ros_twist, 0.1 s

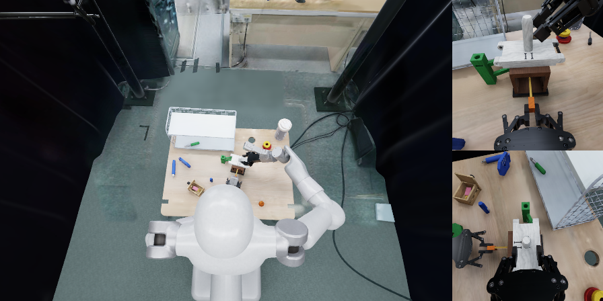R 452 -89 153, 17 68 -71, 97 -24 0, 34. L 356 -39 56, 84 -21 -50, -24 -97 0, 10. Camera -17 -4 1415, 38 2 -92, 3 -100 -1

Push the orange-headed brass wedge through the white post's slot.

right_twist: {linear: {x: 0.019, y: 0.049, z: -0.051}, angular: {x: 0.00, y: 0.00, z: 0.00}}
right_gripper: {position: 0.034}
left_twist: {linear: {x: 0.004, y: -0.001, z: 0.002}, angular: {x: 0.02, y: -0.01, z: 0.01}}
left_gripper: {position: 0.000}
